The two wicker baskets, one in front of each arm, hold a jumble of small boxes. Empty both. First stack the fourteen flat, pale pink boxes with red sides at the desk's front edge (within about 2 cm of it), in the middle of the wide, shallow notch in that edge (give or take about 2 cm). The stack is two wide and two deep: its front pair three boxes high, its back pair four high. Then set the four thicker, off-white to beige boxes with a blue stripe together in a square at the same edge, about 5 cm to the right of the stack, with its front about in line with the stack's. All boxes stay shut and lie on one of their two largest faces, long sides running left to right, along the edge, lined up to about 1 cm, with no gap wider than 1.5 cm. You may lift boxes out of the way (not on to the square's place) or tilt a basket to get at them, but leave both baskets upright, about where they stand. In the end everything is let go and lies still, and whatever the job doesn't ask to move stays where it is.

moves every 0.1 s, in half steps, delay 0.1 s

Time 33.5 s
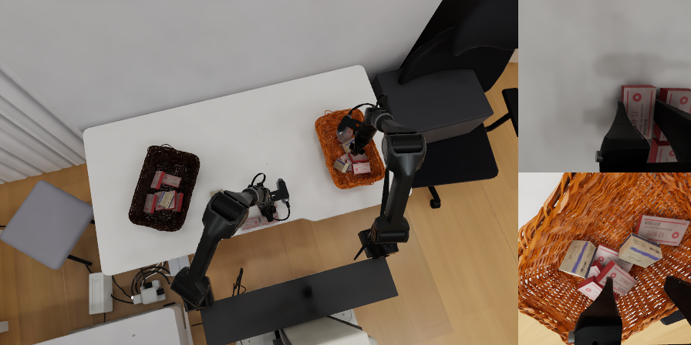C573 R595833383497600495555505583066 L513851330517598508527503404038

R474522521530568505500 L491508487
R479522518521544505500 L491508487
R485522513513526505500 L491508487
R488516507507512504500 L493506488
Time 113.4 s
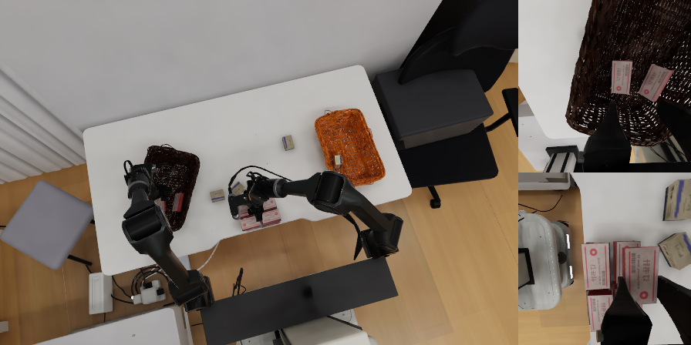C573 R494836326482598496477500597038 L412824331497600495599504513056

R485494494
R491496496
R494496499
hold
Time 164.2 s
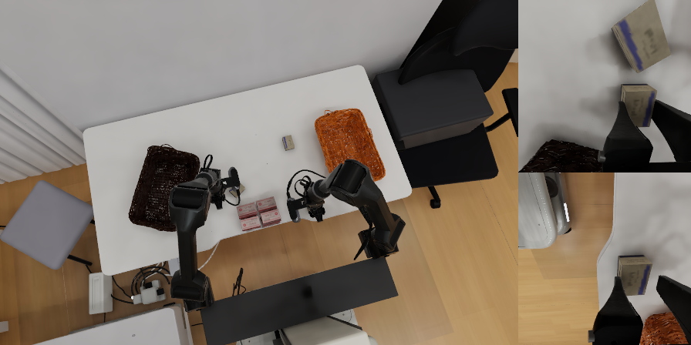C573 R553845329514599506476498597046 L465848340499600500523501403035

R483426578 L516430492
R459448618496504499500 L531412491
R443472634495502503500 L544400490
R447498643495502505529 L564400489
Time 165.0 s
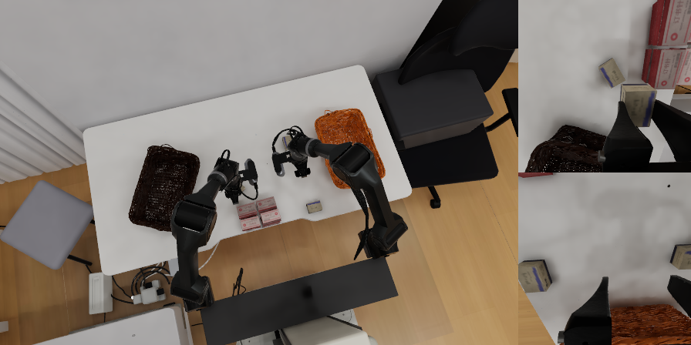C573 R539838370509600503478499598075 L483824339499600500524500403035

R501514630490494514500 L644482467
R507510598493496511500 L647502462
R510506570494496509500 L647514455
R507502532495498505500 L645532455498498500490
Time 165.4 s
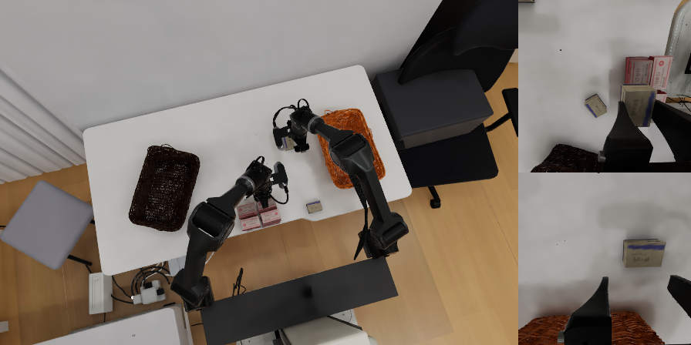C573 R539841392501600501478499597075 L508822334500600501524501403035

R502500509 L642546456499498498490
R499498496 L626560463
R498498493 L613568468
R499496496 L580556474
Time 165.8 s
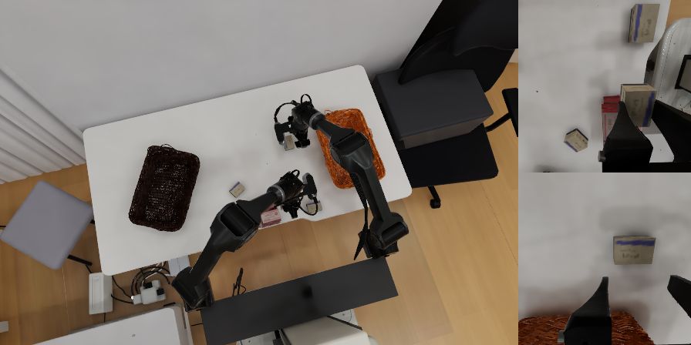C573 R539842395500600500477500597075 L531831327500600500524500403035

R499496496 L558540481
R499496496 L531518493
L514502501
L505496503
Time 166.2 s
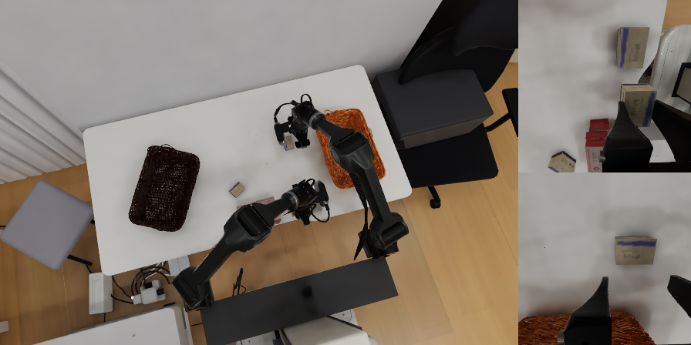C573 R539841395500600499477501597075 L539839323499600499525499403035

L503494505
L503494503
L503494503
L503496503
L503496503
L503496503
hold
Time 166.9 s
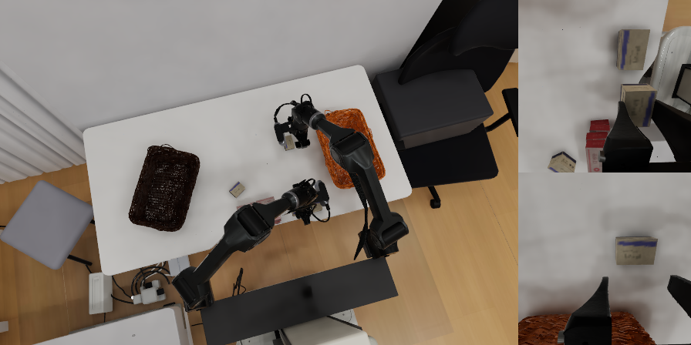C573 R539841394500600499477501597075 L540838324500600499525500403035

hold
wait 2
R481498495 L501516502501500496490
R464498489500498498500 L503532503502498492490
R451510490502498500500 L502544500499498494490
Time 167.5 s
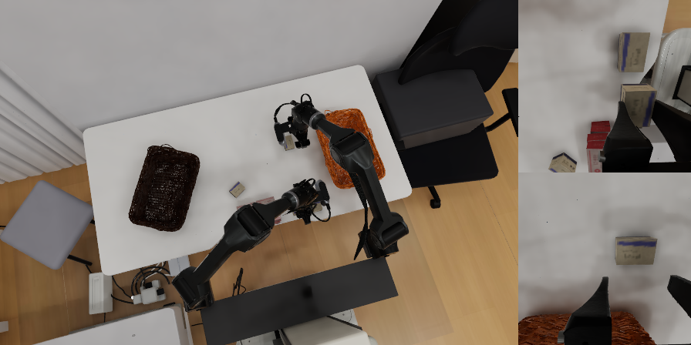C573 R538841395500600499477501597075 L541838324502600501525501403035

R446528487502496500500 L493556496
R464540489 L488552491
R481544493 L488544491
R492538500 L492532490
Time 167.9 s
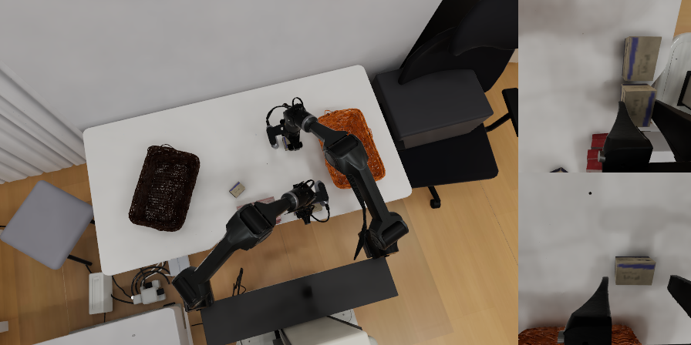C573 R532844393500600498475501597075 L541845325504600502525501403035

R495532503 L497526489
R493520504 L497518489
R492512506 L497514489
R492508506 L498510491
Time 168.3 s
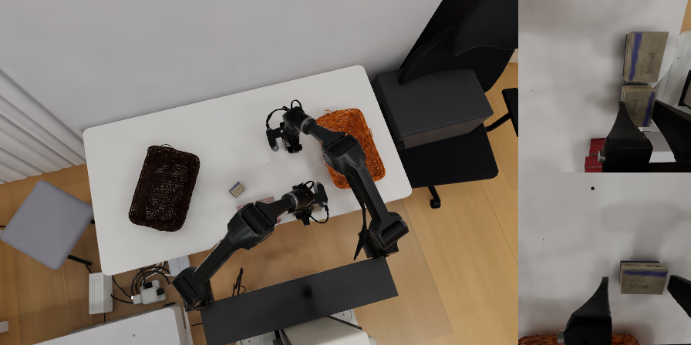C573 R532848392500600497475503597075 L541847325503600502525501403035

R493508504 L498508491
R493508504 L498508491
R493508504 L498510491
R493506502 L498508491
R496504501 L498506493
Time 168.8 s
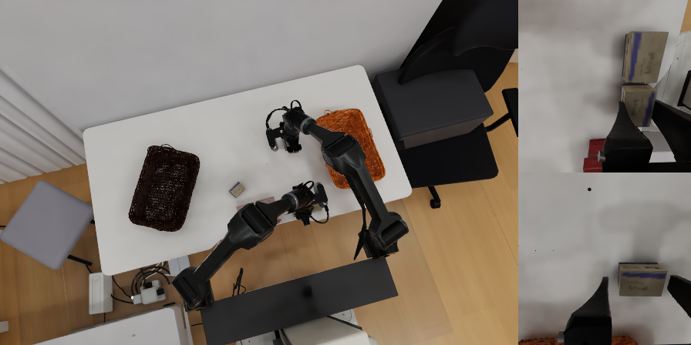C573 R531848392500600498475502597075 L541848324503600501526500403035

L499504496
L499502498
L499502498
hold
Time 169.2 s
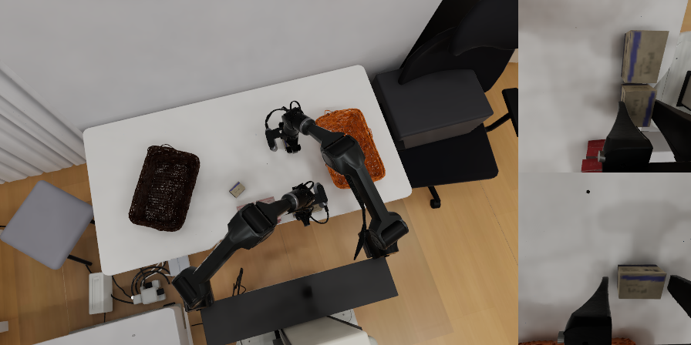C573 R531849392499600499475501597075 L541848324504600500526500403035

hold
R500500500500500500460 L498502500500500502514
R500500500500500500460 L498502500500500502512
R500500500500500500460 L498500500500500502509
R500500500500500500460
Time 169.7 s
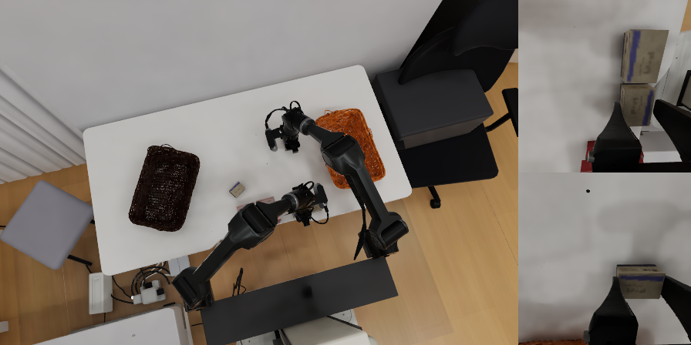C573 R531849392500600499475501597051 L541848324503600500526499403046

R500500500500500500460
R500500500500500500460
R500498498 L500490500
R502496499 L498482500
R503496497 L498466500
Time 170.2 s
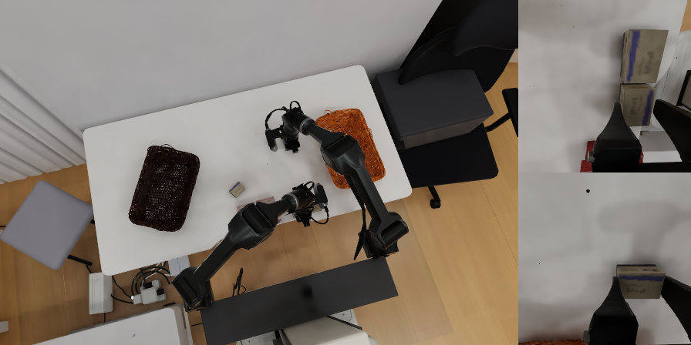C573 R531849393500600499475501597051 L541848324503600500526499403046

R503494497 L496452501500502500500
R503492497 L474414512505518503500
R503488497 L454386522510534509500
R503486497 L416390541513552513500
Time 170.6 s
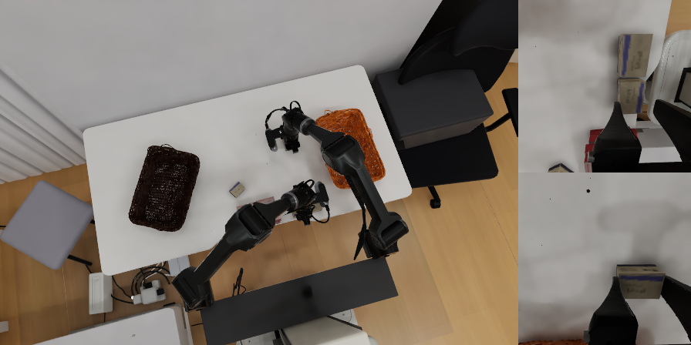C573 R531849392500600499475501597051 L540839324503600501521500402046

R500484498 L385406557516564518500
R501482496498502500490 L361448565515570522530
R502480492498504500490 L348478568513574524530
R502474490500510500490 L348508566510572525516
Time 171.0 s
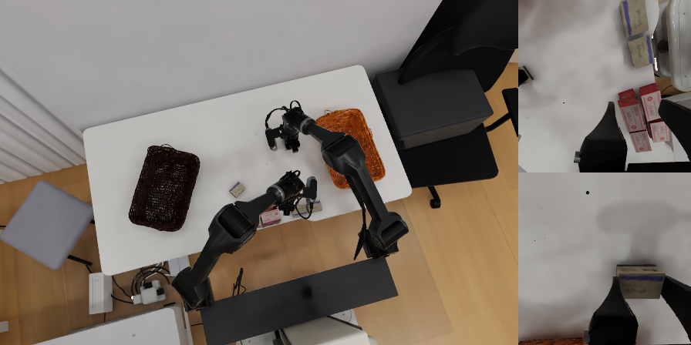C573 R531847393499600500475500597051 L524825332496600508486508401067

R504470484500514500490 L350524566509568523500
R505470479498516500490 L358540566505564520500
R508470477498518501490 L363552563504560519500
R510474469498526501490 L374554552500552516500
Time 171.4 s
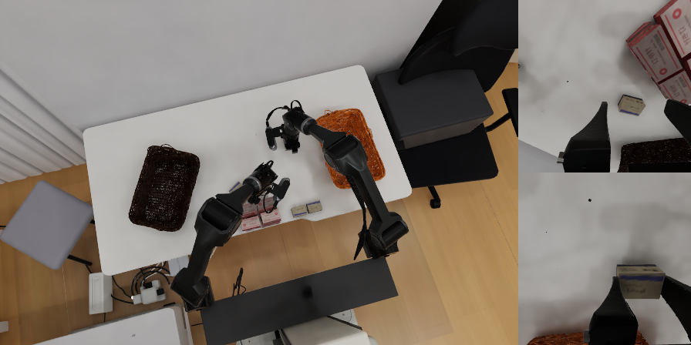C573 R531844391499600500483500598051 L499830342489598513451506413075

R509478463500532502490 L384560538498546516500
R507484454499542504490 L412548522497532512500
R505486448499548504490 L435536513498524508500
R507490444499552504490 L464520506499514504500
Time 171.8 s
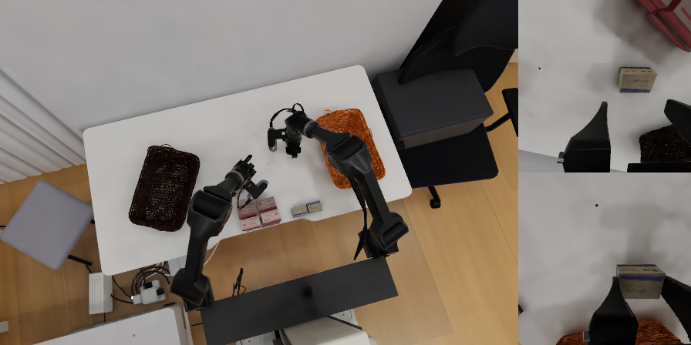C573 R533841385499600499501501600051 L482838348485598515432501427075

R508492440499556504490 L481512502500508502500
R511492437499558504490 L492506500
R514494433499562504490 L492506498
R517494428499564504490 L493504496
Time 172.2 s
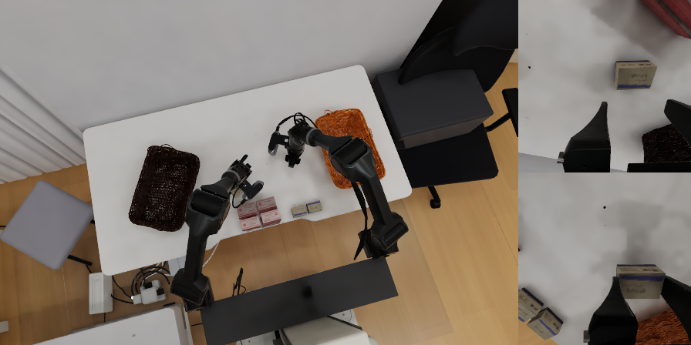C573 R535840375499600499531501595051 L479840349485598515429500429075

R520494425499566506490 L492504498
R526494420499570506490 L494504499
R530494419499572506490 L496502499
R535494414497576505490 L497502497
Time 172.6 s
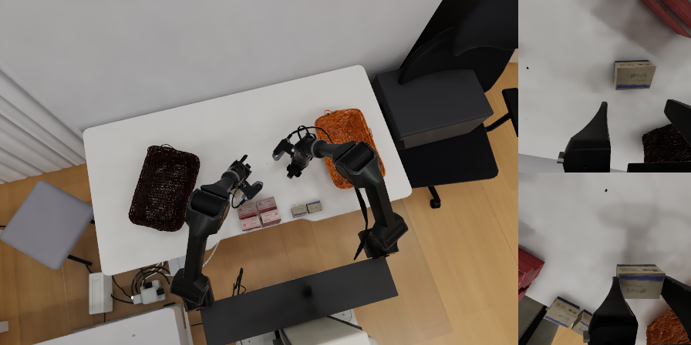C573 R539840364498600500559501581051 L479840349485598515429500430075

R538492410497576505490
R542492413497574503490
R543492416497570503490
R539492433497556503490
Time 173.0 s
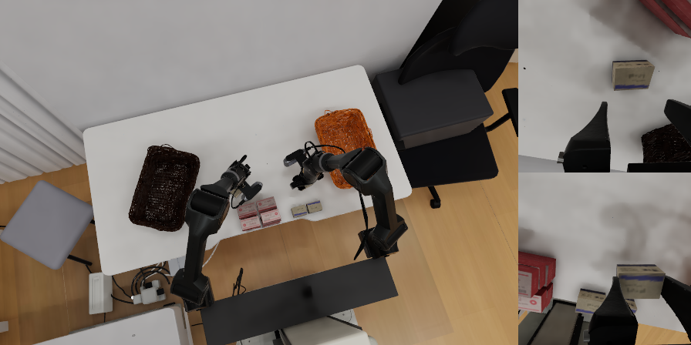C573 R547839347497600500589503546051 L478840348485598515429500430075

R534494446498542501490
R520496468500524502490
R508496483500514502490
R504496493500506502490
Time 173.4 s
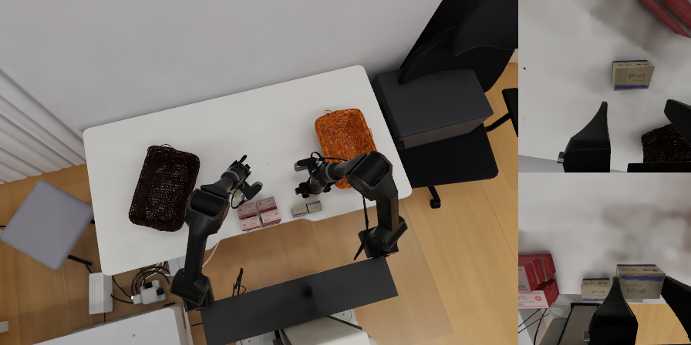C573 R551838340496600500597504526051 L478840348485598515429500430075

R503498495
R505498495
R506498493
R505498495
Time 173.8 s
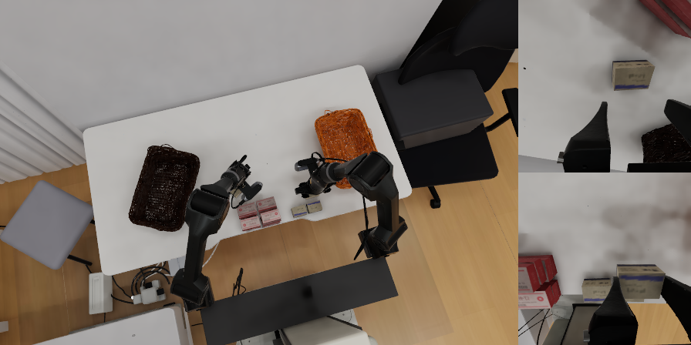C573 R551838339495600501597504524051 L478840348485598515429500430075

R503500497
hold
hold
hold
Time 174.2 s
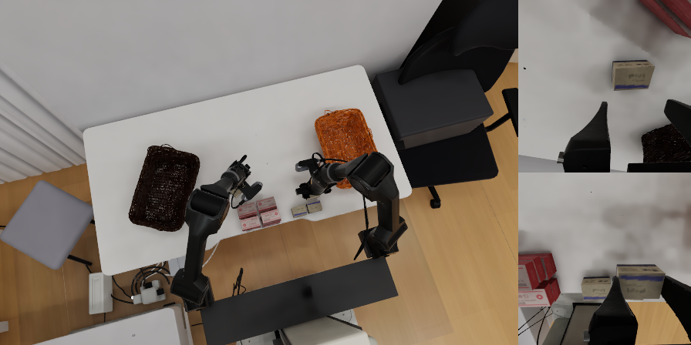C573 R552838339495600500597504524051 L478840348485598515429500430075

R501516502 L501500496499480496482
R503532503504498501490 L502502492500460492482
R504544501 L504502491501432486491
R504548499 L509504490501410480500
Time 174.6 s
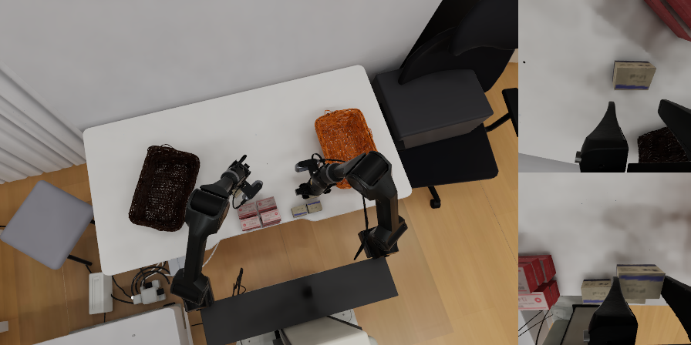C573 R551840339495600502597505525051 L478840348485598514437502423058

R504542499 L509504488501396480500
R504534499499502498490 L511502488499392479500
R503526495 L513502489496390481500
R504520491 L514500491496390481500
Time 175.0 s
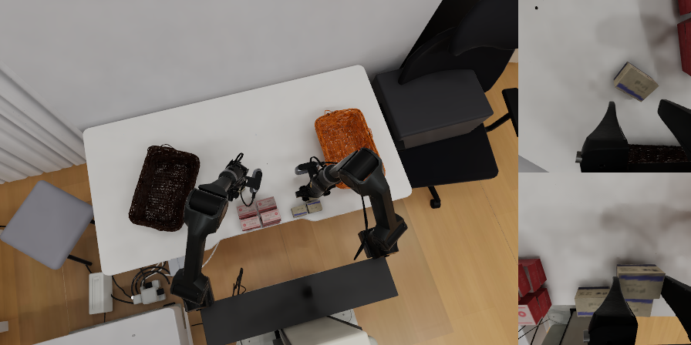C573 R552846339495600502597505525051 L479841346489599508486507401058

R501512494 L516500494496392481500
R501508496 L518500494494392482500
R501506494 L519508498494402482500
R503506495 L520518503496410485500
